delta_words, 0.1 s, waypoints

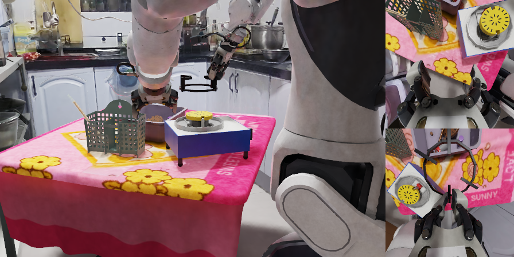R 68 169 1234, -41 89 21, 44 -1 90, 6. L -100 215 918, -8 71 70, 99 0 12, 98. Camera 395, 0 28 96, 100 0 0

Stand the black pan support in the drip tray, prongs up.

R left 1 down 1 near 30 tipaway 2 cw 2 tipleft 2 close 6 L right 0 tipaway 0 open 1
